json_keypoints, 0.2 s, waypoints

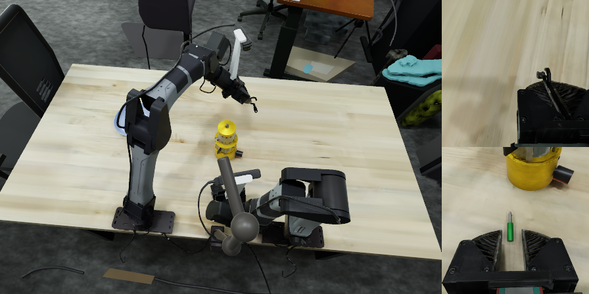R 167 -8 12, 82 27 -49, 31 -95 -1, 28. L 406 -71 205, 3 -76 -65, -94 -24 23, 6. Camera -170 -8 846, 50 3 -87, 9 -100 2
{"right": {"points": [68.4, -40.6, 70.9, 159.9, 15.2, 11.8, 174.9, -30.5, 11.4]}, "left": {"points": [402.3, 19.7, 283.4, 394.2, -74.2, 207.9, 418.3, -68.0, 202.0]}}

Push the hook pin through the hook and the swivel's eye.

{"right": {"points": [68.1, -40.5, 70.9, 159.5, 15.6, 11.9, 174.7, -30.6, 11.4]}, "left": {"points": [402.4, 19.5, 283.6, 397.1, -73.6, 207.4, 415.9, -68.7, 202.7]}}
